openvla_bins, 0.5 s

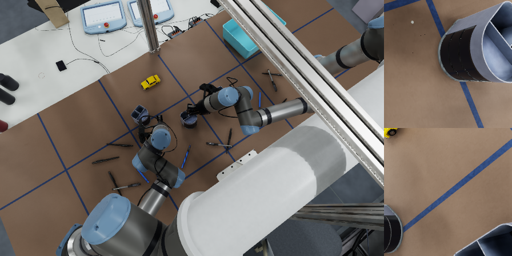R -8 -78 1278, -54 19 82, 84 16 52, 25. L -159 -11 1267, -12 -20 97, -9 -97 -21, 26. Camera 1361, 0 -30 -95

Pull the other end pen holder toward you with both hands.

128 128 128 128 128 128 75 122 130 128 128 127 127 75
